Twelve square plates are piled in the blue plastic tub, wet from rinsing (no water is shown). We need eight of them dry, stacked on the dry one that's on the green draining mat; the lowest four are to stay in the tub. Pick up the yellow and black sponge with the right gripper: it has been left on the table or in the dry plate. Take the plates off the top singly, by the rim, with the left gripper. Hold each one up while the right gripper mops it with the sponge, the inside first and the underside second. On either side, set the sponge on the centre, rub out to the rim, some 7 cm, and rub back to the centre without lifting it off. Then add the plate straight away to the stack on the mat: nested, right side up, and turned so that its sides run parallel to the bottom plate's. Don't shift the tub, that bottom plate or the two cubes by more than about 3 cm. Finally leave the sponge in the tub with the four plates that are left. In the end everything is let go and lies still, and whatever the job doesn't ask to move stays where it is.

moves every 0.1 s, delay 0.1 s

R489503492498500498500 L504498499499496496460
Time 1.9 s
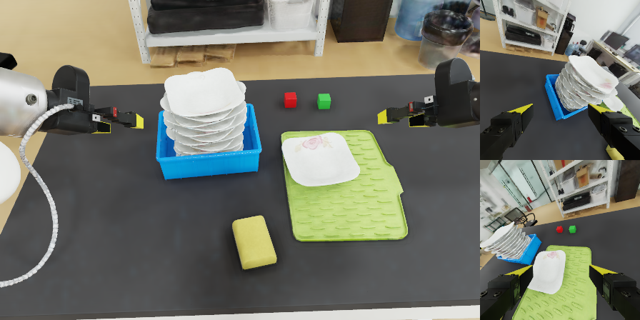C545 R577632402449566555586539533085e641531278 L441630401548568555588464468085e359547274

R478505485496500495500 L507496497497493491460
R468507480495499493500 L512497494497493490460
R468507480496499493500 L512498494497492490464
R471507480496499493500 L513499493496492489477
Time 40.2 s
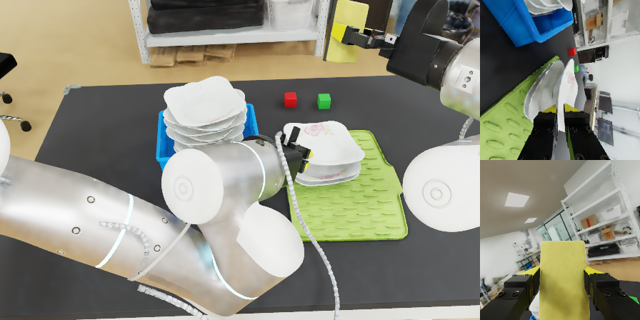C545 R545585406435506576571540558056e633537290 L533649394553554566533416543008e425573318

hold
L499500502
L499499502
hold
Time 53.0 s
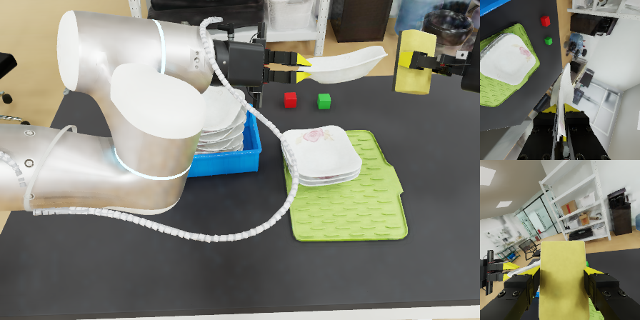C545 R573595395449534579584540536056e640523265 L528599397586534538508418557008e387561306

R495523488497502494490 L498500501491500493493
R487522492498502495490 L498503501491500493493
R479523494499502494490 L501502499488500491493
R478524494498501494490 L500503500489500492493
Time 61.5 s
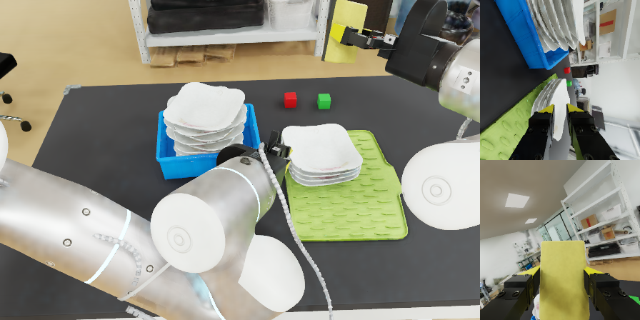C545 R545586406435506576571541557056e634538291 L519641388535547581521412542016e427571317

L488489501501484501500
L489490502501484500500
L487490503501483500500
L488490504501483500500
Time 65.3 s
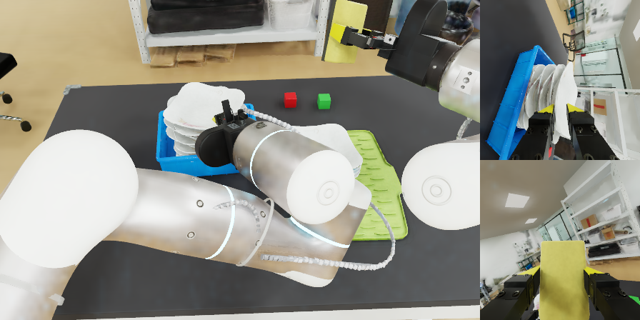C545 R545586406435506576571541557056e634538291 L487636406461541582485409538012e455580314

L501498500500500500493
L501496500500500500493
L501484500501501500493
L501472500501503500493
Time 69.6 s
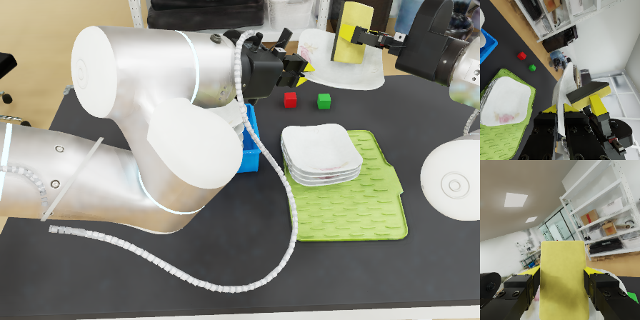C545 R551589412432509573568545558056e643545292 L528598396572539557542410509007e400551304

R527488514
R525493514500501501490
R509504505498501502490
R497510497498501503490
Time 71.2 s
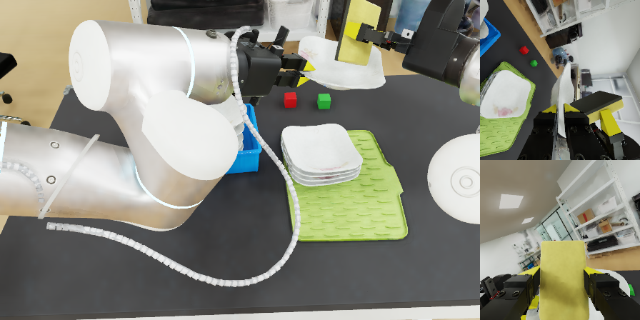C545 R554585404436514576571548551056e642536282 L529598396575539553534408519008e397553304

R535487489497504496490 L497501501488500492493
R538493489496504495490 L497501502488499491493
R532494490496503495490 L497500502490499493493
R529505489496504495490 L499502501488500492493
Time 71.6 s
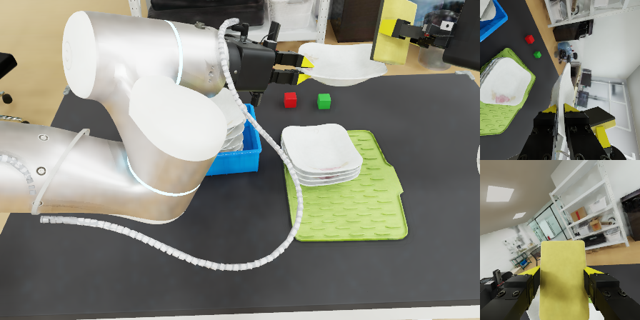C545 R565583401440521577576546546056e646530270 L528598396579539547525409533008e394555305

R525516487495504494490 L499501501485500490493
R514529486494504493490 L497501502485500489493
R506532488495504492490 L495500504486499489493
R499526491496502494490 L496501503490499493493
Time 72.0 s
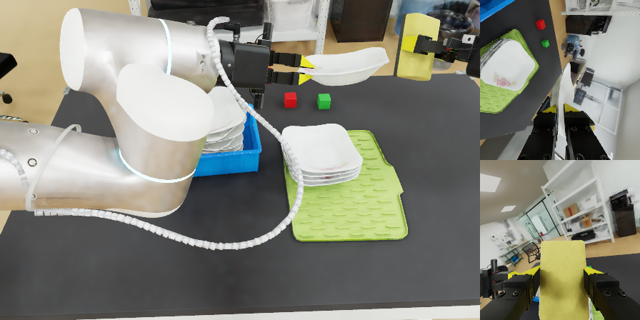C545 R573590396447531579582542538056e644525263 L529599396585536539513415551008e390558305

R498525489497502494490 L498502502490500493493
R499530486497504493490 L499501501487500491493
R497526487497502495490 L497501503490499493493
R487524491498501494490 L498502502491499493493
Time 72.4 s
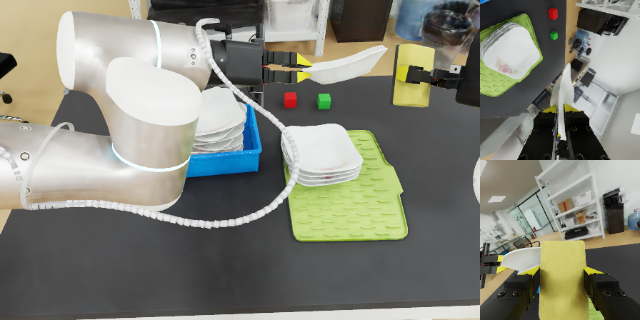C545 R572601391453539579587536533056e631520266 L528599397588532534503424565008e386562306

R481526494499503493490 L500501500488500491493
R479524494498501494490 L500503499489500493493
R475520498499500494490e457498516 L499504501490500493493
R473519502501502494490 L501503500488500491493
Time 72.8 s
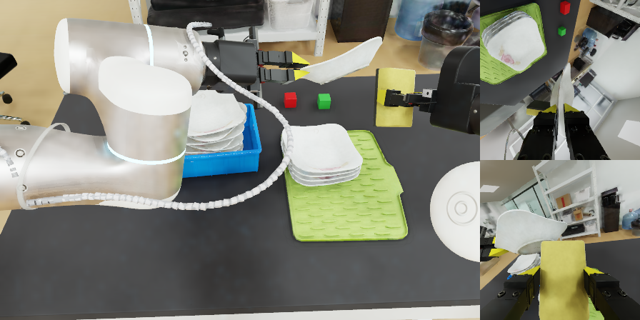C545 R566609389459543580590531530056e617518270 L528599397591528530496433574008e384565307

R472516501501501494490 L500504500489500493493
R475507507502501495490 L500504499493501495493
R477497516503501496490 L500502500495500496493
R497497521502499497490 L500502500496500497493
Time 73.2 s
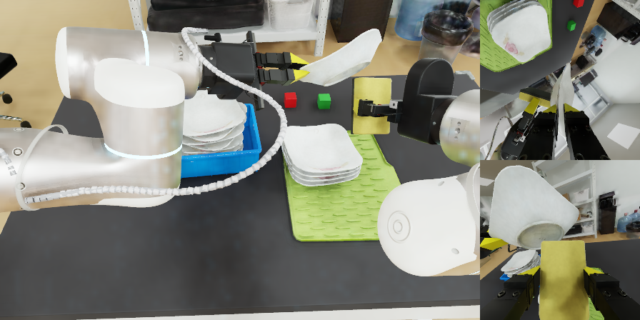C545 R557613391464544582593524528056e600518275 L528599397593523527490443582008e382569308

R519499523501498498490 L501503499
R524502515 L502503499
R525501516500500501490e532507508 L502502498
R525500520501497500490e541510509 L501502499
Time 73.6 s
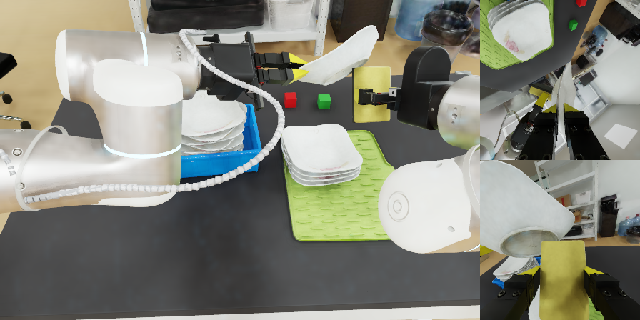C545 R560612398463544582593521531056e603520278 L528599397594522527489445583007e381570308

R523499516 L501502499
R517498518500500501490 L501502499
R509493524 L501502499
R513490526500499500490
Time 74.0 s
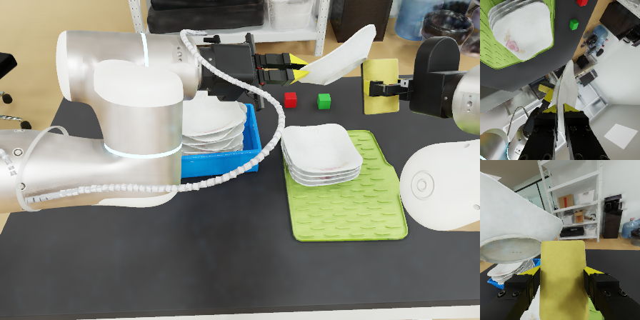C545 R566612406460543581592520534056e613523281 L528599397594522527489445583007e382570308

R511490522501498500490
R505496506
R500503491
R492509479
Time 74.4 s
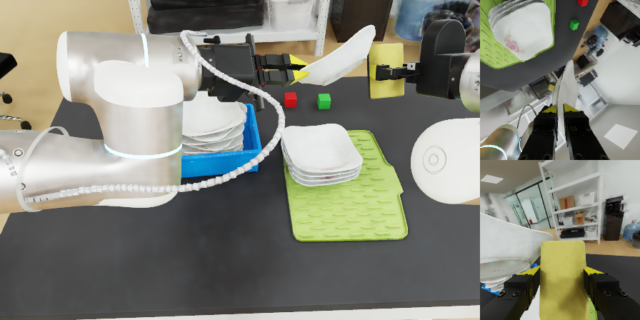C545 R569609411459542581591520536056e617524282 L528600397594522526489446583007e382571308

R489510475
R480507477
R472502481500497499490
R468498482500496498490
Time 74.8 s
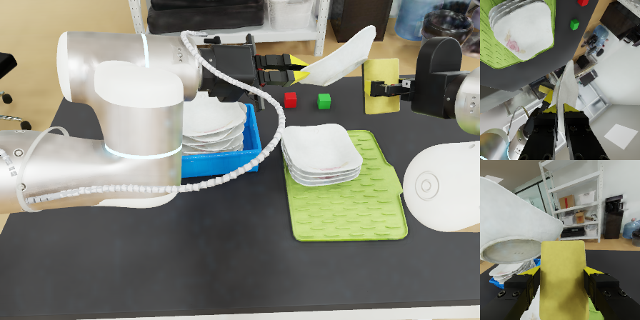C545 R564612403459542581591520536056e614523280 L528600397594522526489446583007e382570308

R469497481500496499490
R490498477498502502490 L501508499504499506494
R512501473496507505490 L503517499507498511494
R515501479497506504490 L504515497506499510494
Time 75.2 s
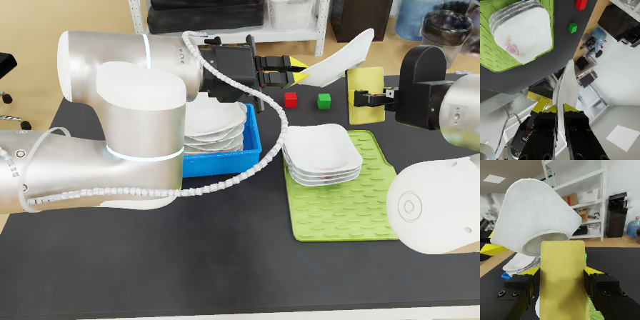C545 R557611395458543580591523535056e609520277 L528602397592525529491442581007e383569308

R521493487498503505490 L505517497507499510494
R528484492499500506490 L503521498509498513494
R526485496499501505490 L505518496506499510494
R523481501501500506490 L506516495506500509494
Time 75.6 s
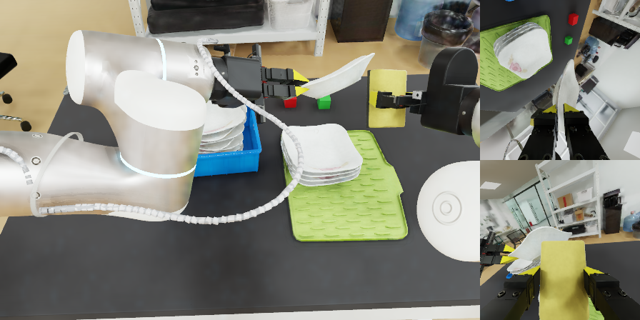C545 R565608390458543580590529531056e618518270 L529609397587536534498434575007e389564308

R520475504503498506490 L504518498507499511494
R522477505502499506490 L504518498506499510494
R513475509502498506490 L505517497507499511494
R506468514504498507490 L504518498508498512494
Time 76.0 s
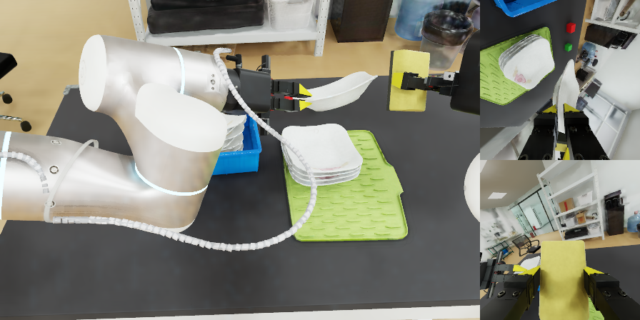C545 R572598392452537580587535536056e634521265 L530616396580545540507427568007e396559308

R505470514504498506490 L505516498507499510494
R501471511505497506490 L506517497507499510494
R499466510506497507490 L504520499508498512494
R499472508505498506490 L505518497507499511494
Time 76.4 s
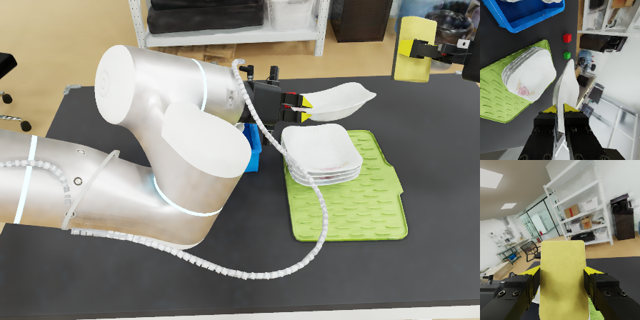C545 R571585397446527580582539542056e643525265 L530623396571552548516422561007e405556308

R487483509505498505490 L506517497507500511494
R473493511506497505490 L504518499508499512494
R470501510504497504490 L504516499507499510494
R470510509504497504490 L505518497506499510494
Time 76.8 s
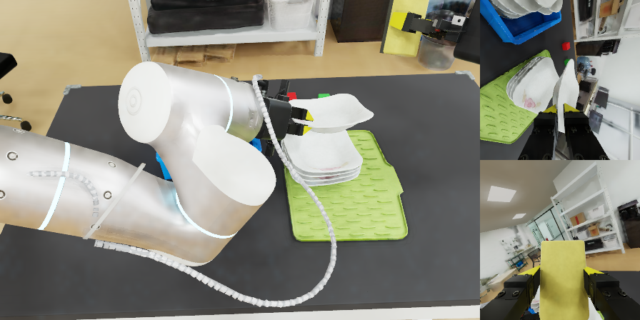C545 R564580401442517580577542548056e644530272 L532629395563557554526420554007e416553308

R470511508505497503490e490518535 L503518499507499511494
R472519507502497502490 L504517499507499510494
R483508504501498503490 L503510499504499506494
R487506504501498501490 L502511499502500504494
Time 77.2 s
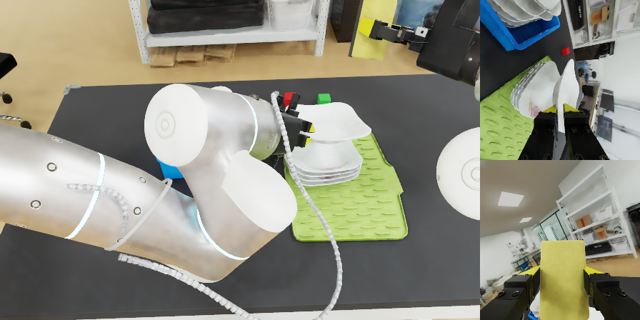C545 R554583403439510578574541553056e641535282 L533634394555559559534419548007e424552307

R488505505501498501490 L499510502503500504494
R487506505 L499511502503499504494
R490505504501499501490 L499510502502499503494
R491503503 L500507501502500503494
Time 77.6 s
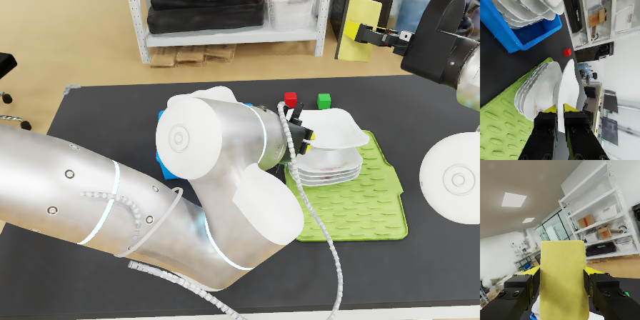C545 R549584404437508577572541555056e639537286 L533638394552560561538420546007e428553308

R494505503500499501490 L499505502502500503494
R495503502 L499504502
R496503502 L499503502502499501494
R495502502500499500490 L498503503502499502494
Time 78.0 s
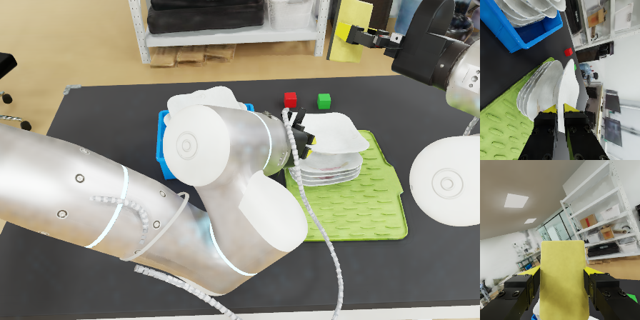C545 R546585405436507576571542556056e637539289 L533640394550560562540420545007e430554308

R494501502 L499505502
R497502502 L499503502
R499502501 L499501502
L498500503
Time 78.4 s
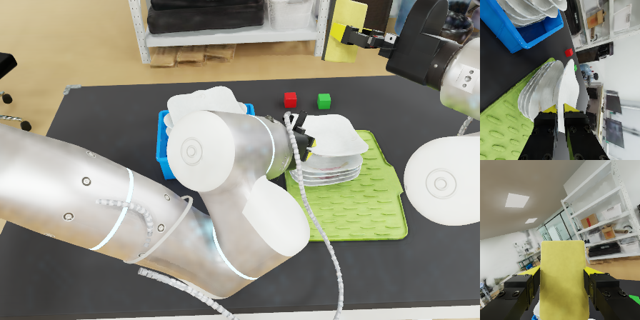C545 R544585406435507576571541557056e636539290 L533642394549560563541420545007e432555309

L498499503
L497499503
L498499502
L499500502
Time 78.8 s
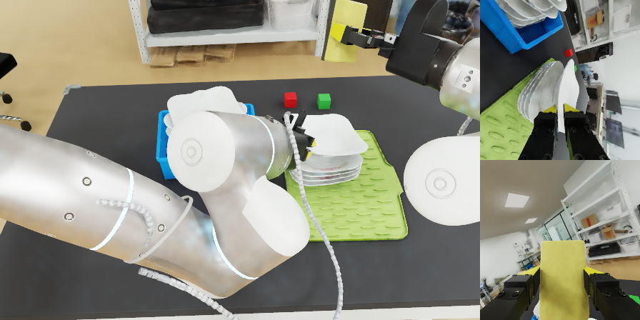C545 R544585406435507576571541557056e636539290 L533642394549560563541420544007e432555309

hold
hold
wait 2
L500505499502501498494
L500510499503502496494
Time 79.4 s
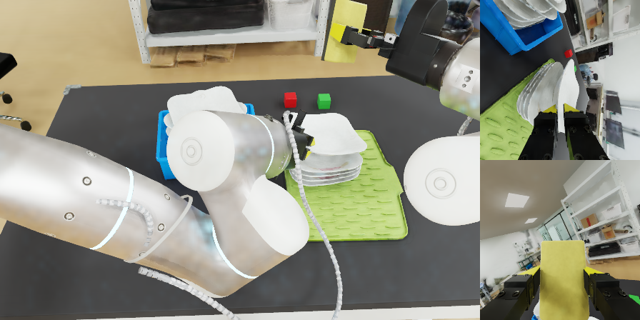C545 R544585406435507576571541557056e636539290 L533641395549559564541419543007e431557309

L497519498501501496494
L496519498500500496494
L499512497499500497514
L500506497499500499510
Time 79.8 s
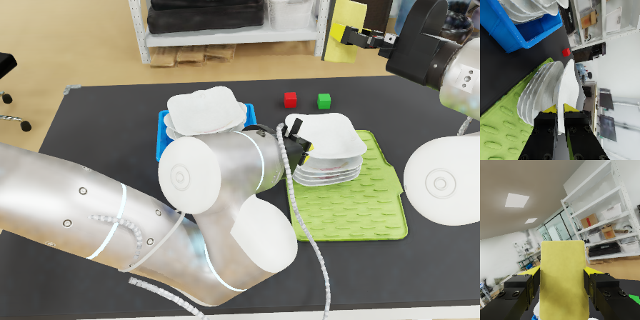C545 R544585406435507576571541557056e636539290 L532646394553554565538416539009e425566315

L499499495500500499506
L498498492
L489495482
L482491475
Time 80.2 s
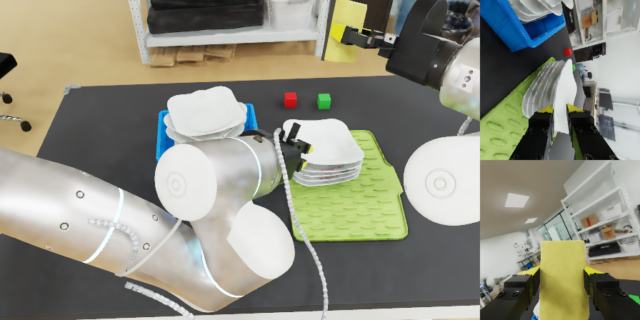C545 R544585406435507576571541557056e636539290 L531645392553553566537416539016e423567315

L479484480500499499500
L478478490500497499500
L473481499501497498500
L469486502502497498500
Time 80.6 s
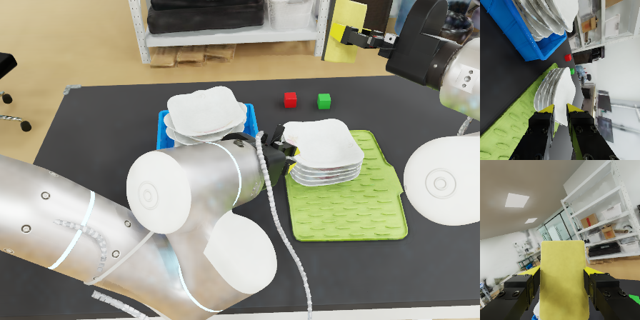C545 R544585406435507576571541557056e636539290 L523639386553552567535415539016e416562313

L461495505501495498500
L461497505500496498500
L462499505500496498500
L461498507501495498500
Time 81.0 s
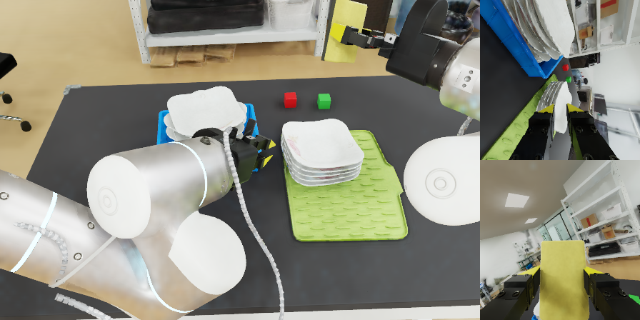C545 R544585406435507576571541557056e636539290 L510636388551549571532413538016e405562311

L462499506501496498500
L462499506500496498500
L461500507500495498500
L462498507501495498500
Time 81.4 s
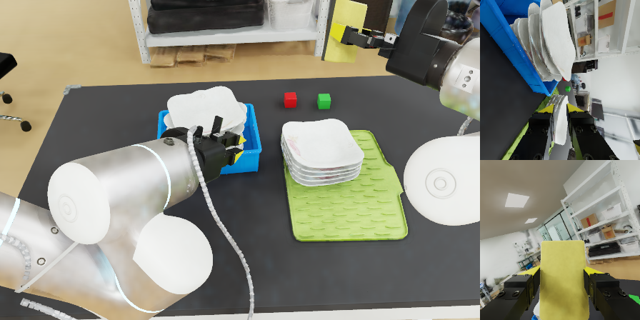C545 R544585406435507576571541557056e636539290 L496635390548547574528412538016e394564310

L462499506501495497500
L462500507501496497500
L461501508501496498500
L461501509500495498500
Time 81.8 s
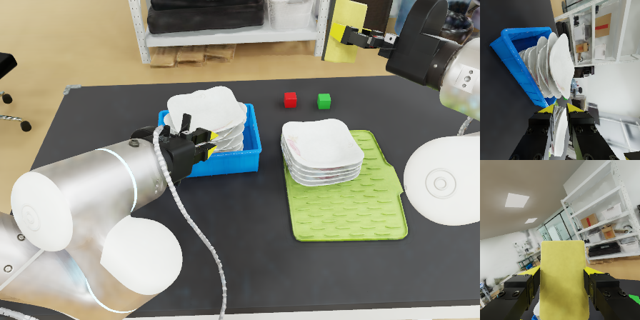C545 R544585406435507576571541557056e636539290 L483634393546543578523410536016e384567307

L475501505500496499500
L479500505500497499500
L482500505500498498500
L479501507
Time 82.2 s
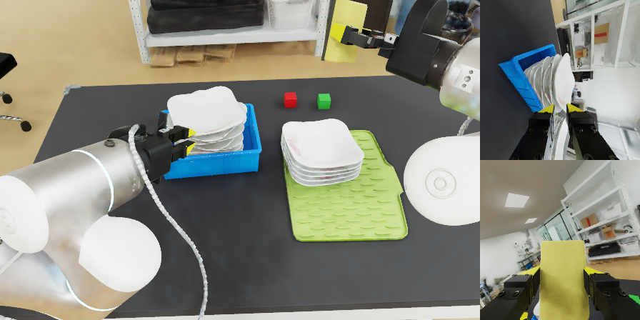C545 R544585406435507576571541557056e636539290 L472634395543542580520409537016e377569305

L484501506501498499500
L491501508
L497504509
L500504509
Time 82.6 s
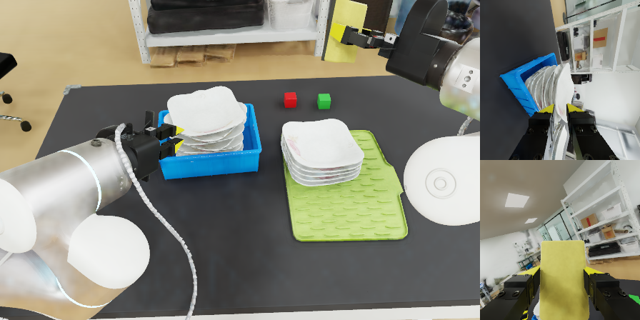C545 R544585406435507576571541557056e636539290 L468635398541541582519409536016e374571304

L501503507
L501503506
L501503505
L501503505
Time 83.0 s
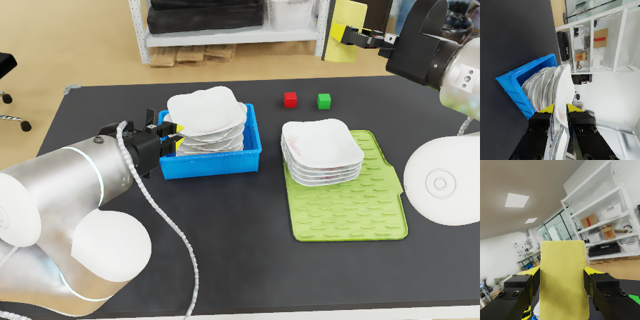C545 R544585406435507576571541557056e636539290 L468636401541540582518409536016e374572304

L501502505
L502501504
L501501502
L502501500
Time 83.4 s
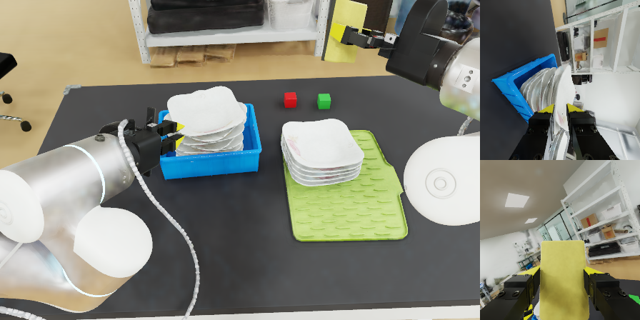C545 R544585406435507576571541557056e636539290 L468637402541540582518409536016e374574305

hold
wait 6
L503503506
L507506513
L507506514
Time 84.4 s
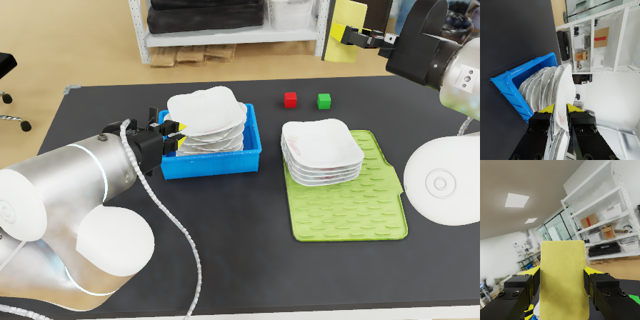C545 R545586406435507576571541557056e636539290 L469638404542541581518409536016e375575306

L507505512
L504503507500500500483
L501502502500500500483
L500498500500500500492
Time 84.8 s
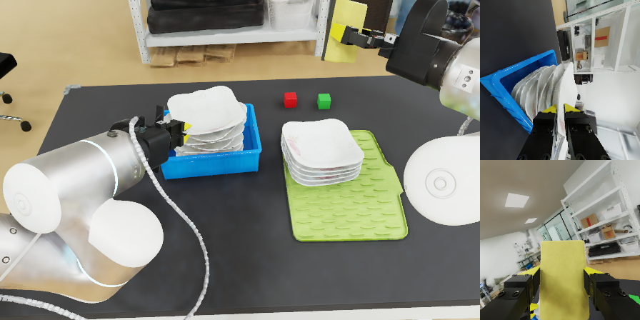C545 R545586406435507576571541557056e636539290 L471640407542541581518409536008e377576308

L500496500500500500492
L500483500500500500492
L501471500
L511464498503504501492
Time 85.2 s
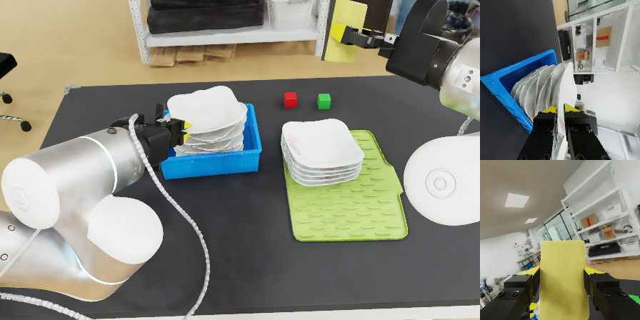C545 R545586406435507576571541557056e636539290 L471637407542542581518409538008e377574307

L522466496504508502492
L529479495503508502492
L533487494503507502492
L538493493503507502492
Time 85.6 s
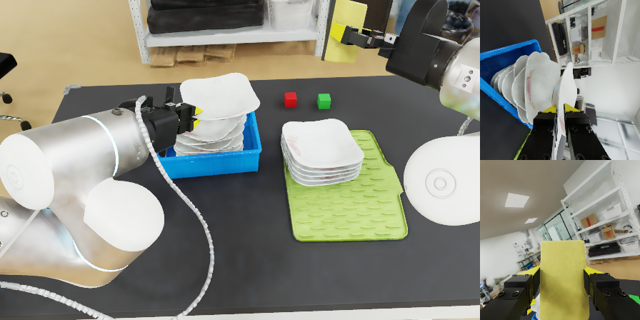C545 R545586406435507576571541557056e636539290 L481628406548540578525409532008e380568306

L540496492502508502492
L539493492502508501492
L537487494503507501492
L536481494503507502492
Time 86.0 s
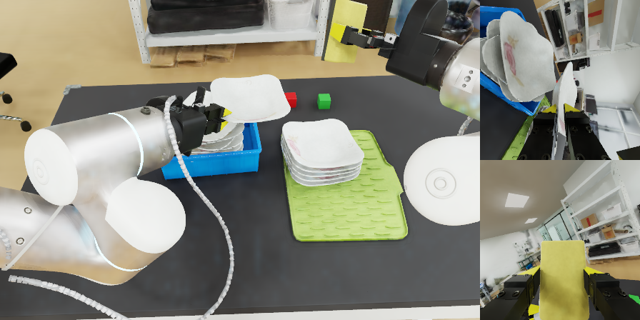C545 R545586406435507576571541557056e636539290 L494627403555540574529409528008e385567308

L535477494503508502492
L532473494503508501492
L529472496503507501492
L529467496504507502492
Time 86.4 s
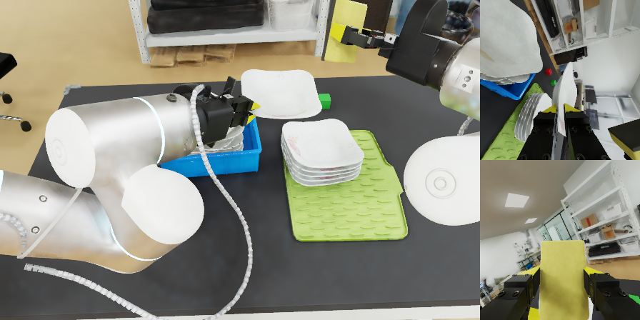C545 R545586406435507576571541557056e636539290 L507620400562540568535409522008e391563308

L531463496504508502492
L534459495504509502492
L534456495504509502492
L531458496505508501492
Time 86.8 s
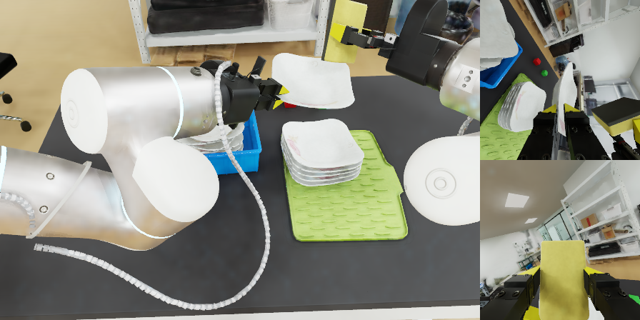C545 R545586406435507576571541557056e636539290 L522608397570541559541410514008e396555306

L526463497505506501492
L513478499502503500492
L504488501
L498495503
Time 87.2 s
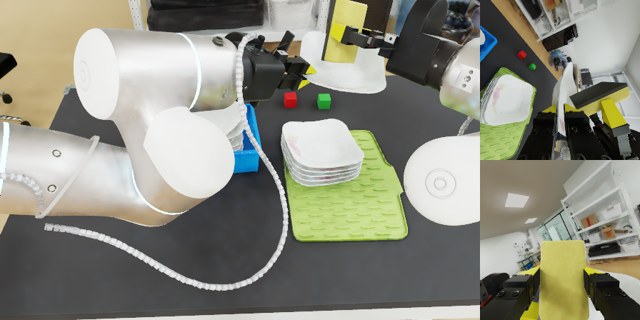C545 R545586406435507576571541557056e636539290 L529599396573539556542410509008e400551304

L498497502
L498497502
L498497502
L498498501
hold
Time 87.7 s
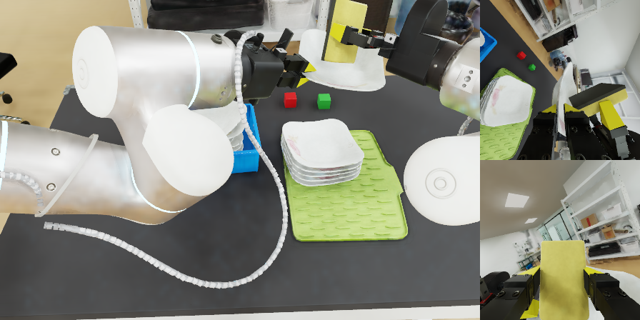C545 R545586406435507576571541557056e636539290 L529599396573539557542410509008e399551304

hold
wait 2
R499510502499499500490
R498519504497499501490
R509518510496500501490
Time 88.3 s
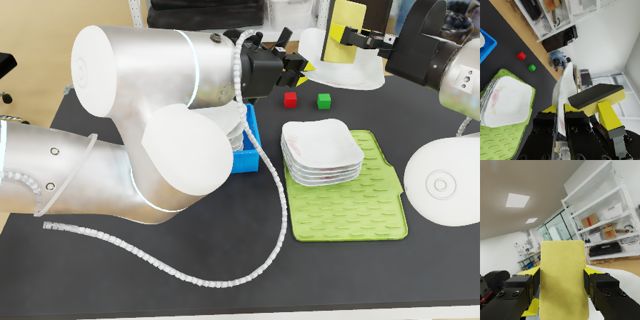C545 R544587406434507575570542557056e637541291 L529598396573539557542410508008e399551304

R517508514498500502490
R526500517499500502490
R528501518498500502490
R529492517
